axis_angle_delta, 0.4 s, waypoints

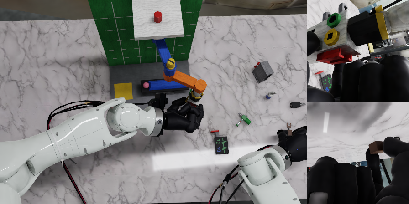R 381 -491 51, 74 -6 -67, 7 100 -1, 13, tips -11 -144 194, 1 -154 181, -30 -137 94, -13 -136 82, 2 -128 80. L 448 -149 178, 82 -33 -46, -38 -92 -2, 33, tips -36 144 188, -25 178 183, -29 139 86, -18 136 76, 1 130 70. Camera 165 -24 1124, 29 0 -96, -2 -100 0

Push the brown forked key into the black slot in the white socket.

right position: 0.4 -0.1 0.6; rotation: -0.25 -0.96 0.10 0.9; gripper: 0.0; thumb: 0.0 0.0 0.0; index: 0.0 0.0 0.0
left position: 0.0 0.0 0.0; gripper: 0.0; thumb: 0.0 0.0 0.0; index: 0.0 0.0 0.0
